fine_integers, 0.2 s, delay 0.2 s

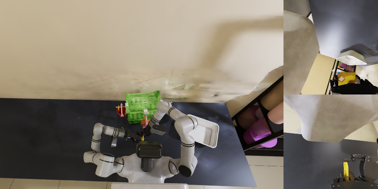R 220 21 326, -33 41 -85, 8 91 41, 21. L 204 40 316, -7 -92 -39, 94 7 -32, 52. Camera -126 14 1422, 54 2 -84, 3 -100 -1
21958,2067,32618,-40,-27308,-6101,2100,20422,3964,31602,13288,17774,-12323,5235

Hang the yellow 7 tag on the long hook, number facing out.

21737,2326,32150,-32,-27306,-6107,0,20437,3963,31613,13286,17769,-12324,1119
